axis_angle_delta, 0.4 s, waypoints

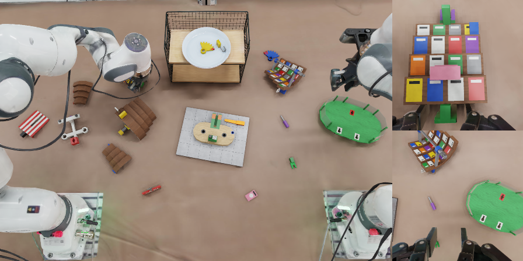R 361 -408 281, 0 0 -100, 0 -100 0, 35. L 533 288 16, 12 19 -98, 85 -53 0, 48. Camera -41 28 1065, 32 2 -95, -1 -100 -3

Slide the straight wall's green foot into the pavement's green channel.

right position: 0.0 0.0 0.0; rotation: 0.58 0.54 0.61 0.1; gripper: 3.6
left position: 0.0 0.1 0.2; rotation: 0.87 -0.49 0.10 0.1
